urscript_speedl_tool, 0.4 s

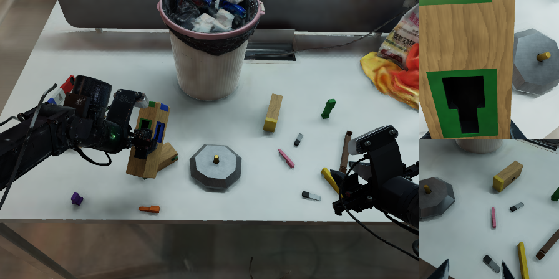R 254 503 294, -34 58 74, 91 0 42, 38. L -136 585 405, 43 81 40, 88 -28 -38, 48. Camera 716, 2 81 58, 100 -2 0

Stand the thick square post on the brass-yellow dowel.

speedl(in_tool([0.000, 0.000, 0.000, 0.00, 0.00, 0.00]), a=5) # right
rq_move(142) # right
speedl(in_tool([0.040, 0.074, 0.037, -0.40, 0.45, 0.39]), a=5) # left
rq_move(156) # left
